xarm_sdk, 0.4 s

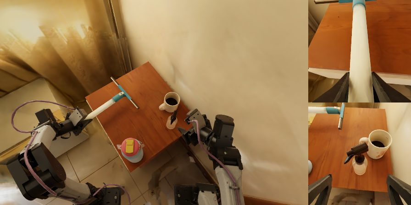R 284 -173 208, 62 48 -62, 62 -79 0, 73. L 361 293 78, 53 -62 -58, -78 -62 -5, 27. Camera 78 -18 927, 39 -2 -92, -3 -100 2
right.set_servo_cartesian([284.3, -172.7, 207.9, -179.9, -51.7, 37.9])
right.set_gripper_position(695)
left.set_servo_cartesian([360.9, 293.2, 77.7, -175.3, -54.1, -55.1])
left.set_gripper_position(260)

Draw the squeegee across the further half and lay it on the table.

right.set_gripper_position(700)
left.set_servo_cartesian([364.0, 279.7, 50.3, -179.2, -60.5, -53.8])
left.set_gripper_position(0)
